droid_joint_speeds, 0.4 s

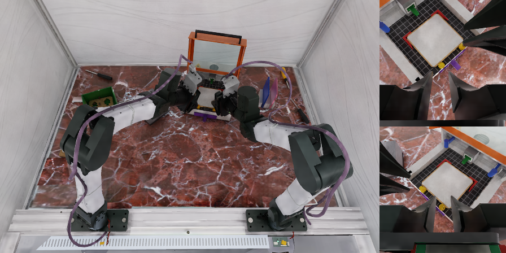R joints 20 95 46 31 -10 -4, 430 -114 131, 81 49 -32, 52 -85 2, 27. L joints -34 113 78 1 17 12, 427 -23 123, 51 -68 -53, -81 -59 -2, 28. Camera -120 2 857, 51 -1 -86, 0 -100 1

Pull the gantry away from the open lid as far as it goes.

[0.35, 0.75, 0.91, -0.11, 1.00, 0.31, 0.69, 0.24, -0.91, -0.59, -0.46, -0.33, -0.21, 0.68]
